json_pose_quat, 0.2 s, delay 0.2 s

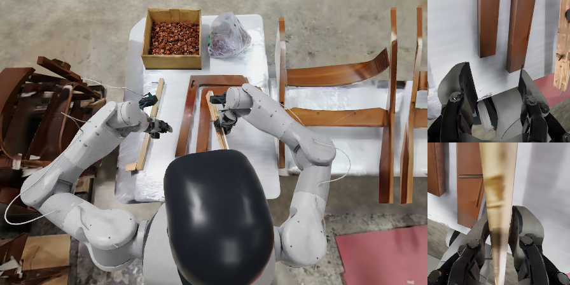R 464 -34 97, -8 30 -95, 25 -92 -31, 22. L 415 186 184, 20 -41 -89, 1 -91 42, 51. Camera -15 -1 1140, 37 -1 -93, 2 -100 2
{"right": {"position": [0.464, -0.034, 0.097], "rotation": [0.154, -0.979, -0.130, 0.023], "gripper": 0.022}, "left": {"position": [0.415, 0.186, 0.184], "rotation": [0.213, 0.972, 0.027, 0.095], "gripper": 0.051}}

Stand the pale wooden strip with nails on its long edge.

{"right": {"position": [0.471, -0.077, 0.076], "rotation": [0.058, -0.985, -0.162, 0.008], "gripper": 0.000}, "left": {"position": [0.433, 0.202, 0.170], "rotation": [0.185, 0.980, 0.013, 0.078]}}
